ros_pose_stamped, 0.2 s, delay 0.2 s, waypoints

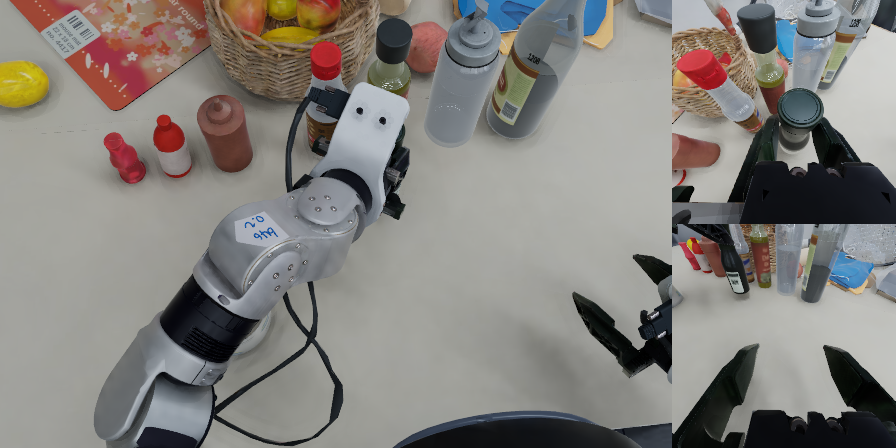R 245 -221 81, 83 35 -43, 39 -92 0, 69. L 393 -27 126, 70 -46 -55, -55 -83 -1, 30. Camera 99 58 668, 37 -4 -93, -12 -99 0
right_pose: {position: {x: 0.2445, y: -0.2210, z: 0.0812}, orientation: {x: -0.830, y: -0.167, z: -0.522, w: 0.106}}
right_gripper: {position: 0.0693}
left_pose: {position: {x: 0.3934, y: -0.0268, z: 0.1258}, orientation: {x: 0.842, y: -0.258, z: 0.455, w: 0.131}}
left_gripper: {position: 0.0297}

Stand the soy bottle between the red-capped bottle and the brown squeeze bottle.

right_pose: {position: {x: 0.2452, y: -0.2213, z: 0.0814}, orientation: {x: -0.830, y: -0.167, z: -0.521, w: 0.106}}
right_gripper: {position: 0.0700}
left_pose: {position: {x: 0.4184, y: 0.0392, z: 0.1230}, orientation: {x: 0.865, y: -0.171, z: 0.464, w: 0.088}}
left_gripper: {position: 0.0191}
